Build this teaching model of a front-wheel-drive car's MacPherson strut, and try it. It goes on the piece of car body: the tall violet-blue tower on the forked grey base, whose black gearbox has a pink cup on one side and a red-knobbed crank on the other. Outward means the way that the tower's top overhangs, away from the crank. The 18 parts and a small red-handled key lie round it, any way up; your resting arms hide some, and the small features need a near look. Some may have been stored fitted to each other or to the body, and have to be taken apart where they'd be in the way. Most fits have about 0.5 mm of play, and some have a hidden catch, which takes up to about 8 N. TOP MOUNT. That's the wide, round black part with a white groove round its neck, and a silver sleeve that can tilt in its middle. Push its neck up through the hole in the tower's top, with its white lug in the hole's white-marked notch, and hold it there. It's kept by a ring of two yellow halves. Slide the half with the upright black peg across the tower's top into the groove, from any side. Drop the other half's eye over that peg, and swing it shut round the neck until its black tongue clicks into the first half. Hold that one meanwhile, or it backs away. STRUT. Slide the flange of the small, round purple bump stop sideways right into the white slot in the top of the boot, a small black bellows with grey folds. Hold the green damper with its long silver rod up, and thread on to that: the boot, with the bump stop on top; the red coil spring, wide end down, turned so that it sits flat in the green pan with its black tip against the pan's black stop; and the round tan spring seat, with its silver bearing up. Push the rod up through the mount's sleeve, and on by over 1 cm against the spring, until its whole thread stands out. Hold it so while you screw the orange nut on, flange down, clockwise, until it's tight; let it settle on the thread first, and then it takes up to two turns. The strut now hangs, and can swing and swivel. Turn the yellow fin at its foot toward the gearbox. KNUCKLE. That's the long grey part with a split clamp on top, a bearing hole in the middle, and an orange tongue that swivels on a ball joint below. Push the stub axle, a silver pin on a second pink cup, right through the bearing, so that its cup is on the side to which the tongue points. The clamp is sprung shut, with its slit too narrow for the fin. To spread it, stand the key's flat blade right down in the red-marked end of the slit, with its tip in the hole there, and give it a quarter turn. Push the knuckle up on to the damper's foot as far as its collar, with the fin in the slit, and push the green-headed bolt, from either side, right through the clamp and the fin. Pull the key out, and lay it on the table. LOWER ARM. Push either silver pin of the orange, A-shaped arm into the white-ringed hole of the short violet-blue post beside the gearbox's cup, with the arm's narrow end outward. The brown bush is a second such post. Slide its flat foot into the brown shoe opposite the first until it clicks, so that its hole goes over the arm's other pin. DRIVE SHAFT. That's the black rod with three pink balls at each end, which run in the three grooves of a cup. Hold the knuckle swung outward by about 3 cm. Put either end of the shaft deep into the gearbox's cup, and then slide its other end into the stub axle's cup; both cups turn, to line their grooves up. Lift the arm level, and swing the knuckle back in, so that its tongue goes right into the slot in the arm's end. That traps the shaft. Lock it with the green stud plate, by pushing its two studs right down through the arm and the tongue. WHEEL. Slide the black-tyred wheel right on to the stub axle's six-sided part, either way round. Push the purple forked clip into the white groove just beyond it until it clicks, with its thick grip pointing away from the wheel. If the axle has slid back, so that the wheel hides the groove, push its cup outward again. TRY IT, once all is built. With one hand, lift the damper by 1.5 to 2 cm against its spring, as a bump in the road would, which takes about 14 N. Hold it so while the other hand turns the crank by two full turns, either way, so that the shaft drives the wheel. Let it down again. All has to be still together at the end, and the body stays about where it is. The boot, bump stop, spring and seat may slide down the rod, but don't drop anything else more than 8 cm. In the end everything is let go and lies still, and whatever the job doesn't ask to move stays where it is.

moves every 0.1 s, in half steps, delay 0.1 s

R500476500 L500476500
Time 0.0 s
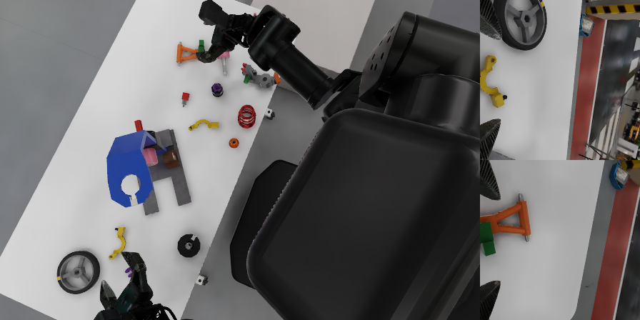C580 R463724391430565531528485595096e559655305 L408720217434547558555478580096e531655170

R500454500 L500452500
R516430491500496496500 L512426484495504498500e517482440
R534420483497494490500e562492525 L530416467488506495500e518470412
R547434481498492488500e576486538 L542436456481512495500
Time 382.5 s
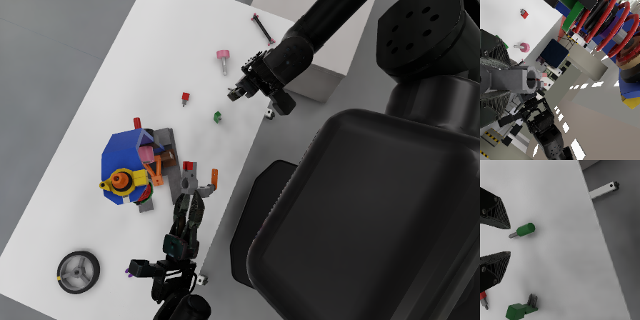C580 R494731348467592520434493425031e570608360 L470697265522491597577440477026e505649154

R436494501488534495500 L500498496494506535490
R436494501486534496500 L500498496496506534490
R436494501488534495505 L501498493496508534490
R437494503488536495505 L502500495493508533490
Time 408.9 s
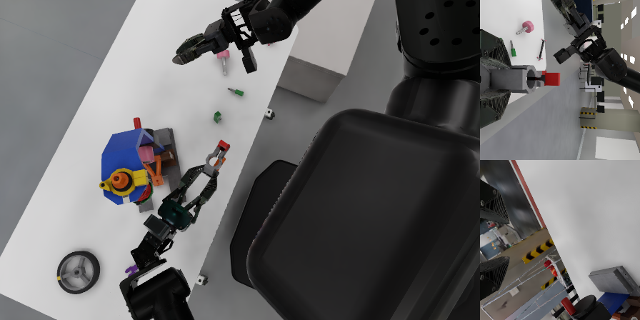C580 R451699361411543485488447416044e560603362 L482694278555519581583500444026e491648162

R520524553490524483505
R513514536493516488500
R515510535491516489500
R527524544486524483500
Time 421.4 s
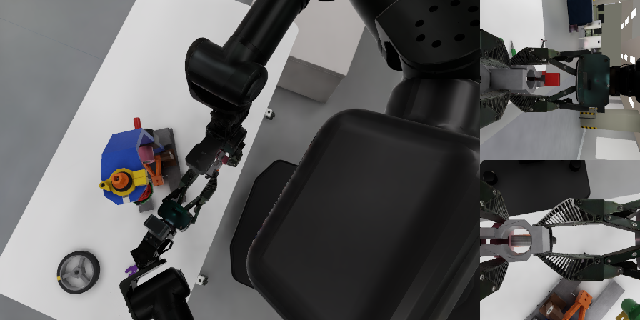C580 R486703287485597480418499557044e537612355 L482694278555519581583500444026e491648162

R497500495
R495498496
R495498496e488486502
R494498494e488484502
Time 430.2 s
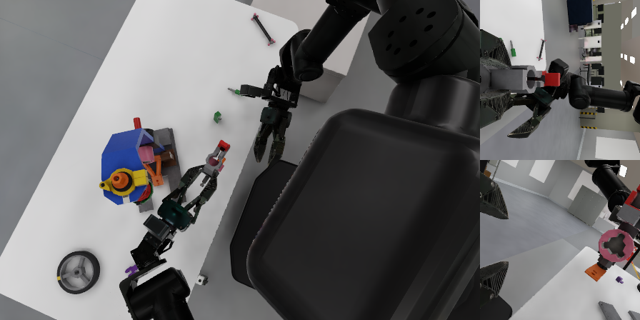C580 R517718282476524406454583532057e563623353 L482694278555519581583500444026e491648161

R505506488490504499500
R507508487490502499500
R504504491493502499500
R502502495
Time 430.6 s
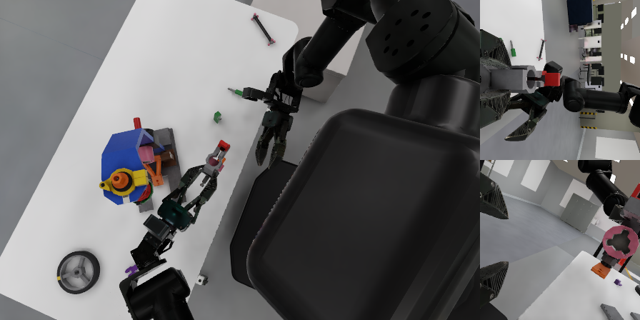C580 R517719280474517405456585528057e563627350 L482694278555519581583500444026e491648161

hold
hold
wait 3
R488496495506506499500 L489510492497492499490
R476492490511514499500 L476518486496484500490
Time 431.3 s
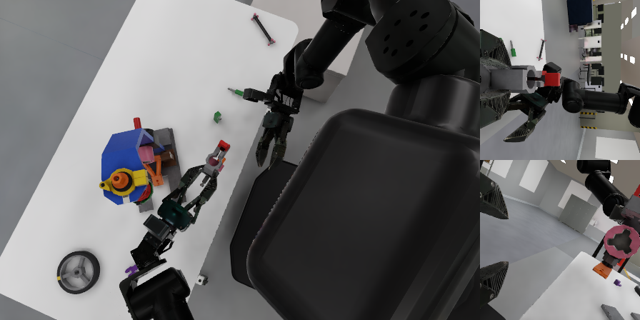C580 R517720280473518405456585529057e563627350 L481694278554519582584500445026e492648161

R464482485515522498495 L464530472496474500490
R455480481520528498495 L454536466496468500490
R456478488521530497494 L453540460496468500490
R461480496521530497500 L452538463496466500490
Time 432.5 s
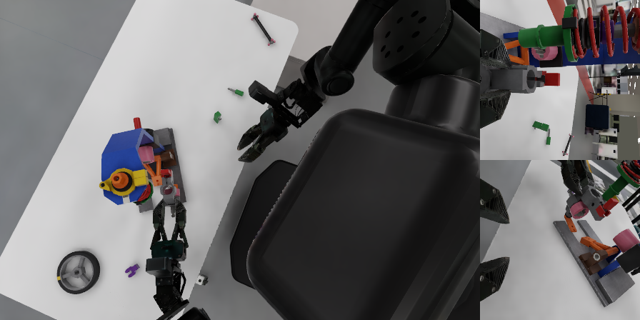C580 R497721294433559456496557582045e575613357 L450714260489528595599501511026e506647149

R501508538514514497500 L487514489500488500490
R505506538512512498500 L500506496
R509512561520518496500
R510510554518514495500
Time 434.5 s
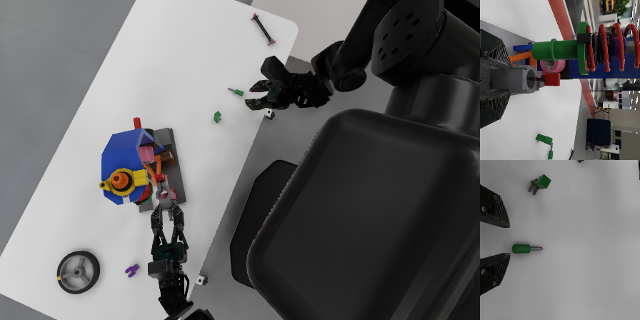C580 R506730344437573525541505591035e578611357 L447716258482529594598501519026e508647149

R503502514506504499500
R502504512
R502502508
R502500503
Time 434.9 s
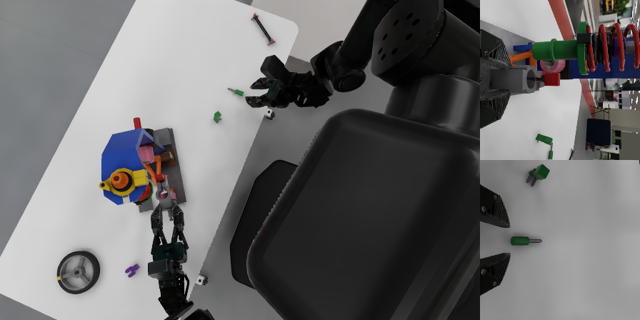C580 R506731347438573528543502590035e578612357 L447716258482529594598501519026e508647149

hold
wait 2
R494508506
R489514509501500497500
R480522509
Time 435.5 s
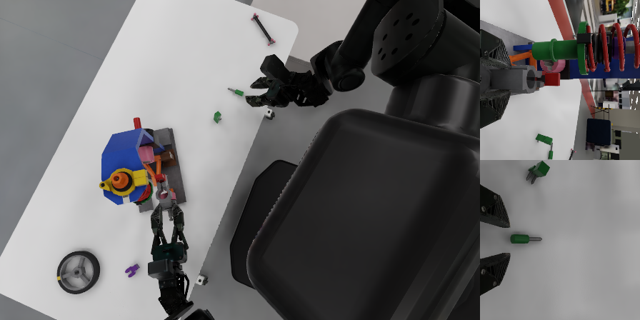C580 R506732348438573529544502590035e578612356 L447716258482529594598501519026e508647149

R474520507
R478518505
R484514504
R489512504
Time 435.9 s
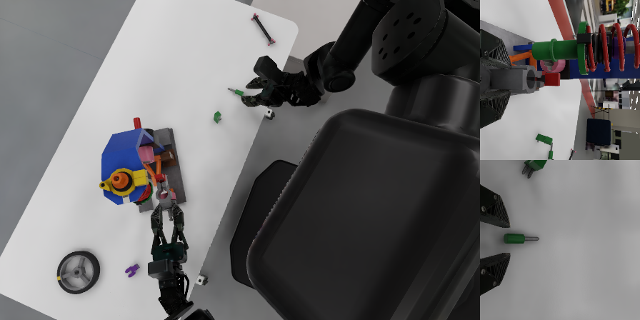C580 R502736349439574529544501590035e575615356 L447716258482529594598501519026e508647149

R489510504
R488512502
R488510502
R490510503
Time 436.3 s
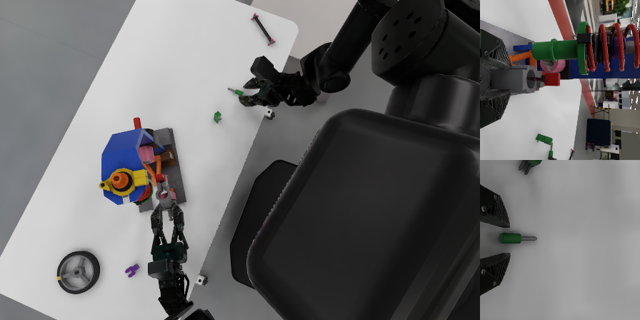C580 R501738350439574529544501590035e574617355 L447716258482529594598501519026e508647149

R490510503
R494506501
R495502498
R497500499499500498465
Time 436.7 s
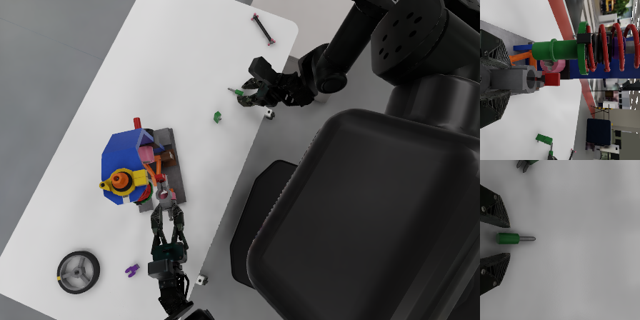C580 R499739351439574529544501590035e573618354 L447716258482529594598501519026e508647149

R497500499499500498465
R496498500500500500475
R498500501500500500486
R498500501500500500486
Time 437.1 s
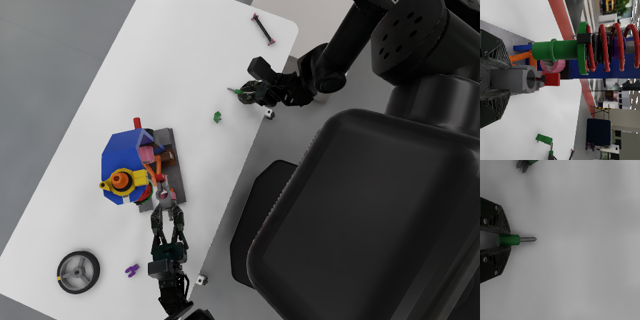C580 R499740351439574528544501590015e573618355 L447716258482529594598501519026e507647149

R500500500500500500486
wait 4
L489502501
L479502500
L470500500498502501490
L469500501
L470500500
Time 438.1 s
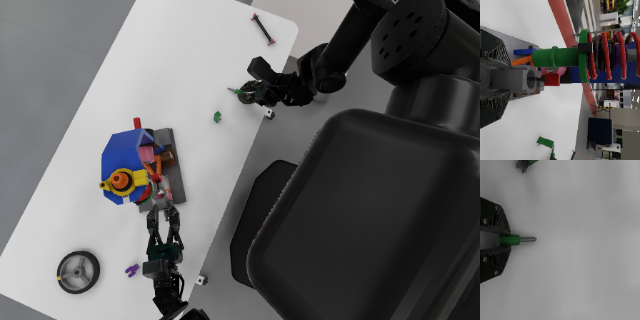C580 R499740351439574528544501590015e573618355 L444717257483530594598502518026e506647150

L485502502
L488500502
L487500501
L483498498
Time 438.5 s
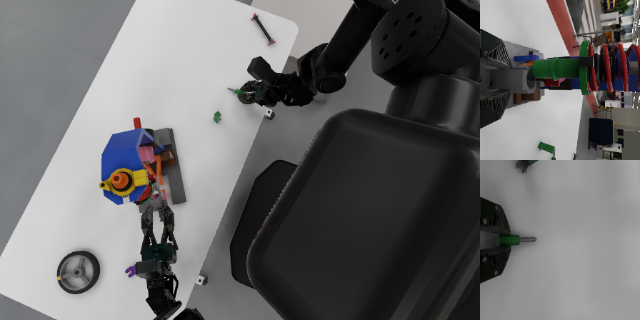C580 R499740351439574528544501590015e573618355 L440717257483530594598502517026e503648152

L486498499
L487498501
L487498501
L491498500
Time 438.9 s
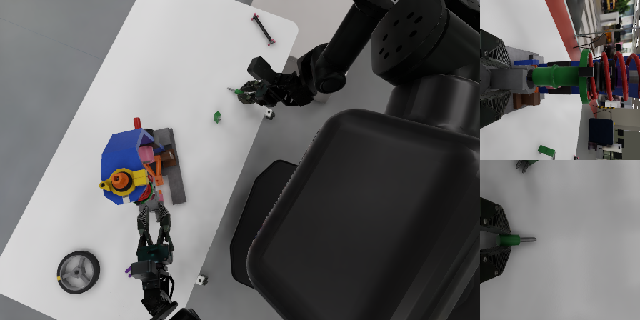C580 R499740351439574528544501590015e573618355 L438717257483530594598502517026e502648152

L496498500
hold
hold
R500484500
R500468500
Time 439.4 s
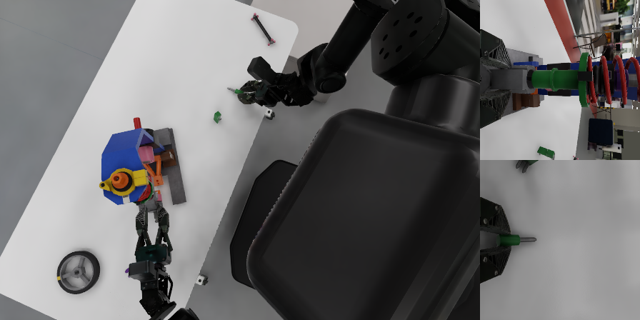C580 R499739351439574528544501590015e573617355 L437717257483530594598502518026e502648153

R486446483498496501490
R475434463497492502490
R464442451497488504490
R461458446497486504490
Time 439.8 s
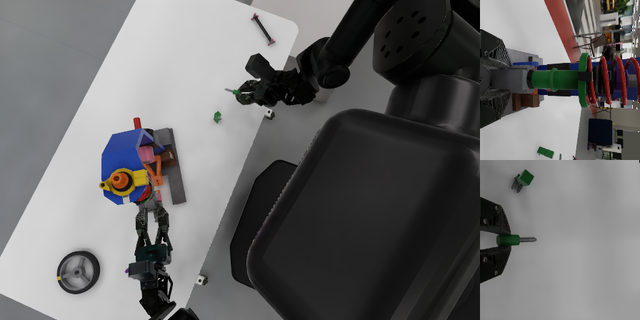C580 R497730345438575525540503591015e575611358 L437717257483530594598502518026e502648153

R461466442495486503490
R473478464497492502490
R472476465498492501490
R468474451498488501490
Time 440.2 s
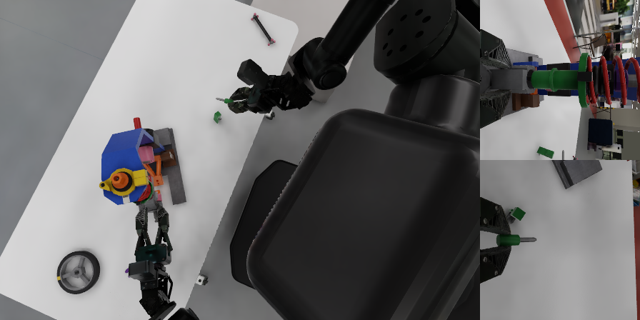C580 R491724336436575518533506594015e574610358 L437717257483530594598502518026e502648153

R456464442496486505490
R471478461497492502490
R471476461497492502490
R467472449497488502490
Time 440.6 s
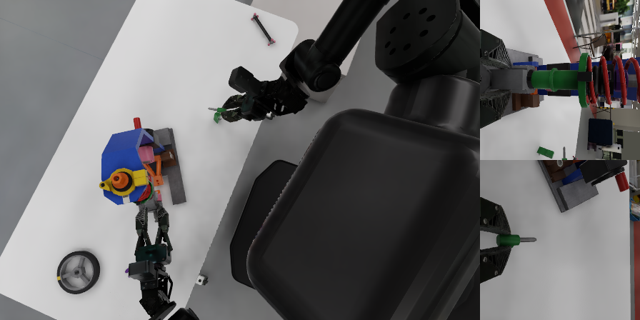C580 R486720327435575511526508596015e572609359 L437717257483530594598502518026e502648153

R457466439495486503490
R469476460497492504490
R469478460497492504490
R468478447498488501490
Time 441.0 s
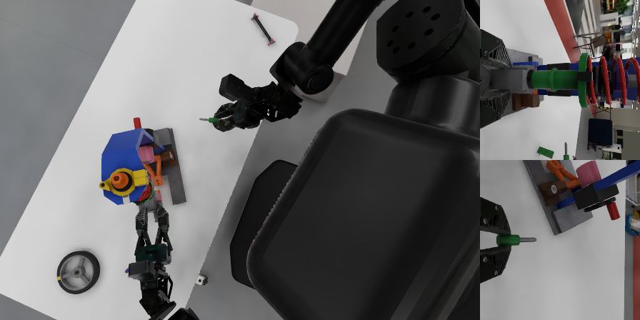C580 R480715317433574505518510598015e570610359 L437717257483530594598502518026e502648153

R458470436497486504490
R468478458497490504490
R470482459497490504490
R465482446499486503490
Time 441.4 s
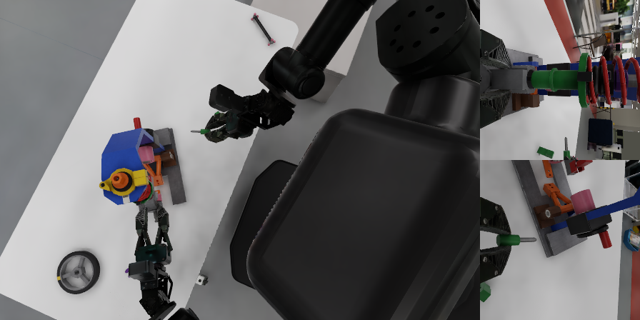C580 R474712308433574498510512599015e566612359 L437717257483530594598502518026e502648153

R456478433498484505490
R467484457498490505490
R470488459500488504490
R465492449502484503490
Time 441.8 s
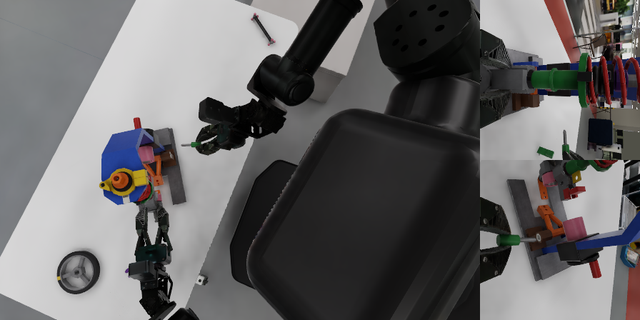C580 R468709297432572492501512599015e560616357 L437717257483530594598502518026e502648153

R452486435501482506490
R466490459500490504490e479522487
R469492460500490504490e481522486
R469498453502488503490
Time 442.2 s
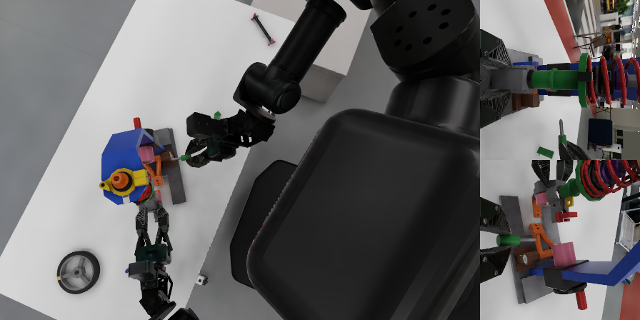C580 R461708288431571486491511599015e554619355 L437717257483530594598502518026e502648153

R469494449501486506490
R470492462501488506490
R481496474501492502490
R483496477501494502490
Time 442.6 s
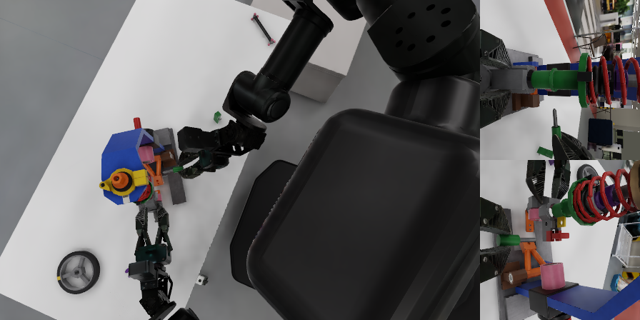C580 R456707279430569481483510598015e549623352 L437717257483530594598502518026e502648153

R485498481501494502490
R488498482501494502490
R489498483
R490498485501496502490
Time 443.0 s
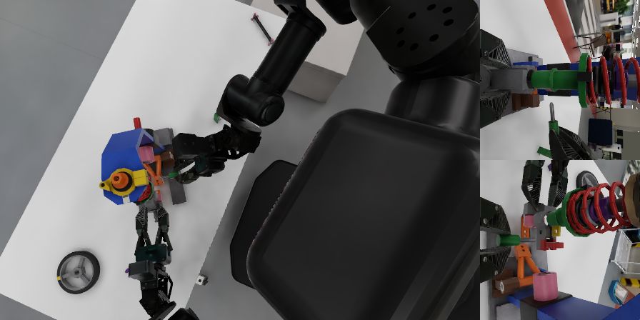C580 R454707276431569479480510597015e546624351 L437717257483530594598502518026e502648153

R490498487
R490498487501496502490
R491498489
R495498496
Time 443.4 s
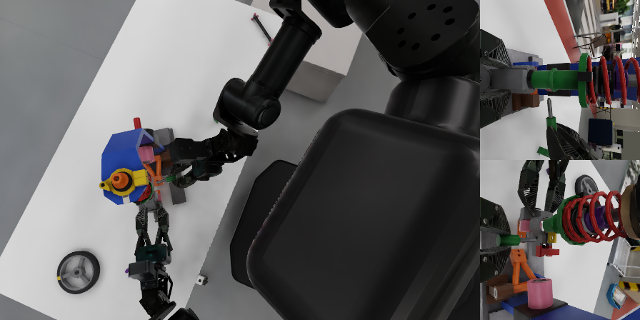C580 R452707273431568477477509597015e544625350 L437717257483530594598502518026e502648153

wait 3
L498500501
L498498501
L501496502
L500494500500498500490
L501496497
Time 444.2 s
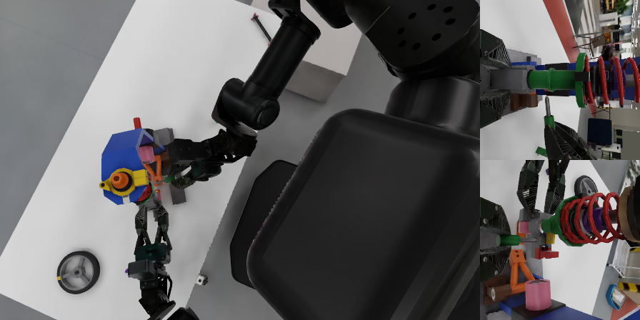C580 R452707273431568477477509597015e544625350 L437716257483529594598502518026e502648153

L502498499
L500498500
L499498498
L499496498
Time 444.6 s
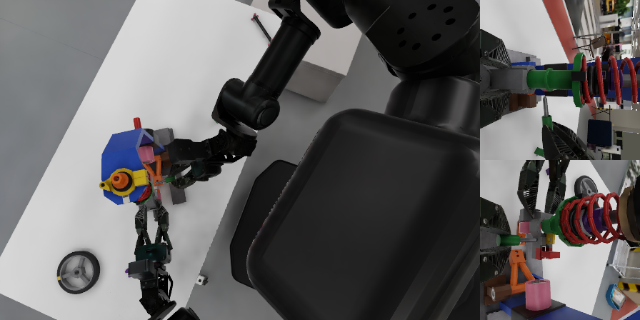C580 R452707273431568477477509597015e544625350 L437715257482529594598502518026e502648152

L498496497
L498496497
L500498496
L501498497
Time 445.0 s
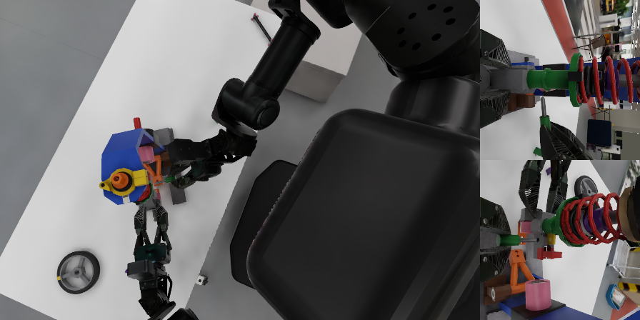C580 R452707273431568477477509597015e544625350 L437714257482529594598502518026e502647151

L502498499
hold
L500498500
L499498498
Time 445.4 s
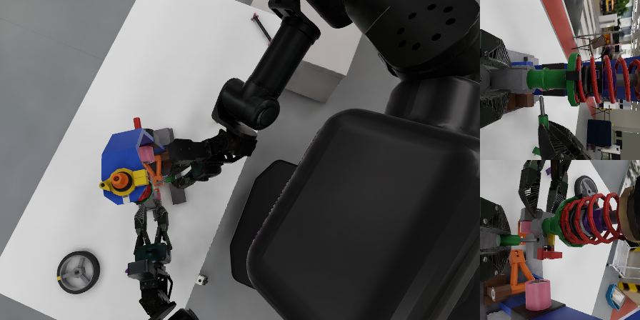C580 R452707273431568477477509597015e544625350 L437714258482529594598502518026e502647151

L498498497
L498500497
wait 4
L499498498
L500494500
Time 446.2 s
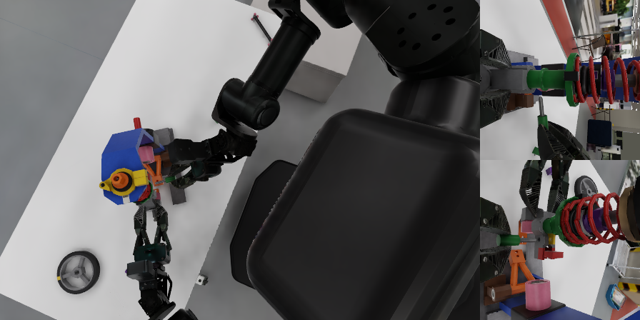C580 R452707273431568477477509597015e544625350 L437713257482530594598502518026e502647150

L500490500
L500490500
L500490500
L501490502
